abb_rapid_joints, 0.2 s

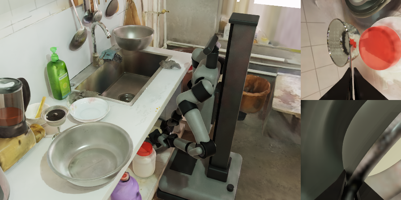R joints -4 19 -44 -41 -54 19 -6, 328 -263 109, 40 -17 -90, 91 15 38, 10. L joints 41 52 -20 -132 -73 8 -13, 298 84 335, 71 -40 -59, -57 16 -80, 4. Camera -237 1417 1618, 31 -77 -56, -93 -37 0
T_ROB_R: MoveAbsJ [-4.1,19.3,-43.7,-40.9,-53.6,18.5,-6.3], vmax, fine, tool0;
T_ROB_R: g_MoveTo 9.8;
T_ROB_L: MoveAbsJ [40.7,51.7,-20.1,-131.8,-73.5,7.9,-13.4], vmax, fine, tool0;
T_ROB_L: g_MoveTo 4.2;

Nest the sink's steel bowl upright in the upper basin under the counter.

T_ROB_R: MoveAbsJ [-2.9,15.8,-36.7,-36.8,-60.2,15.7,-5.7], vmax, fine, tool0;
T_ROB_R: g_MoveTo 0.0;
T_ROB_L: g_MoveTo 0.0;
